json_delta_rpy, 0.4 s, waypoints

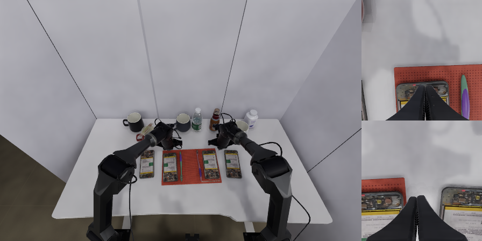R 425 -180 48, 17 -1 -99, 1 -100 1, 0. L 409 94 61, 22 -2 -98, 2 -100 2, 0. Camera -87 7 853, 66 3 -75, 2 -100 -2

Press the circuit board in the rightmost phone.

{"right": {"position": {"x": 8.3, "y": -47.0, "z": 8.4}, "rotation": {"roll": 0.5, "pitch": -3.1, "yaw": 0.4}}, "left": {"position": {"x": 0.0, "y": 0.1, "z": 0.0}}}
